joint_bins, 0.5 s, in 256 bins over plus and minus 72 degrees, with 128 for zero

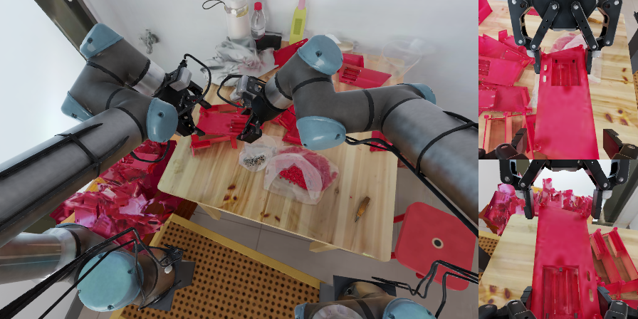R joints 103 -86 115 -127 -59 106, 431 75 350, 0 52 -85, 100 -1 0, 73. L joints 74 -95 123 -128 -121 -108, 431 180 364, 0 -53 -85, -100 0 0, 88. Camera 81 -12 921, 39 13 -91, 14 -99 -8

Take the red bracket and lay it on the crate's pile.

128 128 128 128 128 128 146 127 129 129 126 128 127 146
